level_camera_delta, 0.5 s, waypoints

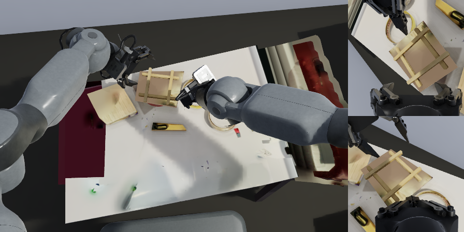R 23 1086 483, -35 84 41, 75 -1 66, 0. L -87 1066 543, 42 87 25, -60 48 -65, 89. Camera 1124, 0 94 35, 100 0 0

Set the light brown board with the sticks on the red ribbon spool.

R490504504501498501500 L501507503500501499500
